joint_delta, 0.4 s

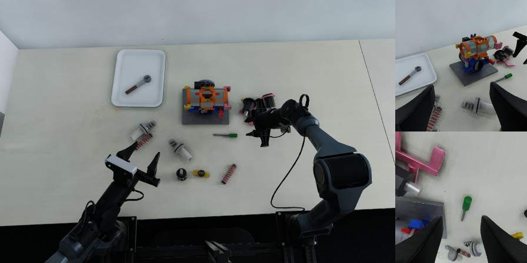R joints 10 103 -57 40 45 68, 332 -163 82, 9 43 -90, -99 -3 -11, 43. L joints -36 36 -6 -27 -13 25, 219 177 210, 86 -46 -23, -47 -88 2, 73. Camera -5 42 993, 34 -2 -94, -3 -100 1

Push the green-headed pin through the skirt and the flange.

R511552494568512507499 L501500500507495500501
